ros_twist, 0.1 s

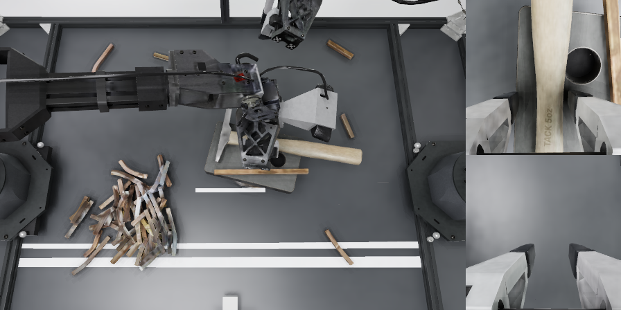R 291 -67 160, 7 50 -86, 99 -14 0, 27. L 80 -73 105, -2 -20 -98, -99 14 -1, 40. Camera -131 -13 704, 29 1 -96, 0 -100 -1

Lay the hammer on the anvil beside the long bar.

right_twist: {linear: {x: 0.000, y: 0.000, z: 0.000}, angular: {x: 0.00, y: 0.00, z: 0.00}}
right_gripper: {position: 0.028}
left_twist: {linear: {x: 0.002, y: 0.001, z: 0.060}, angular: {x: 0.00, y: 0.00, z: 0.00}}
left_gripper: {position: 0.042}
